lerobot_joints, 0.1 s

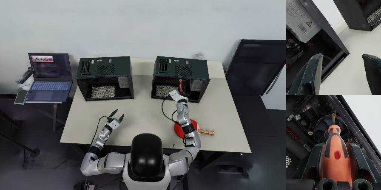R joints -52 -41 19 2 0 42 -1, 470 -196 239, 100 -3 -3, 0 -64 77, 22. L joints -1 52 -10 -3 -14 -21 -6, 327 176 124, 88 -47 0, -39 -73 -57, 45. Camera -165 13 1047, 57 2 -82, 6 -100 1
{"right_j1.pos": -52.4, "right_j2.pos": -41.1, "right_j3.pos": 19.1, "right_j4.pos": 1.9, "right_j5.pos": -0.3, "right_j6.pos": 41.8, "right_j7.pos": -0.6, "right_grip.pos": 28, "left_j1.pos": -1.0, "left_j2.pos": 52.5, "left_j3.pos": -9.8, "left_j4.pos": -3.3, "left_j5.pos": -14.3, "left_j6.pos": -21.3, "left_j7.pos": -6.5, "left_grip.pos": 56}

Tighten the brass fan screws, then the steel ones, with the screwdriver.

{"right_j1.pos": -49.7, "right_j2.pos": -34.7, "right_j3.pos": 6.5, "right_j4.pos": 1.5, "right_j5.pos": 9.3, "right_j6.pos": 41.5, "right_j7.pos": -2.4, "right_grip.pos": 0, "left_j1.pos": -1.0, "left_j2.pos": 52.5, "left_j3.pos": -9.8, "left_j4.pos": -3.3, "left_j5.pos": -14.3, "left_j6.pos": -21.3, "left_j7.pos": -6.5, "left_grip.pos": 57}
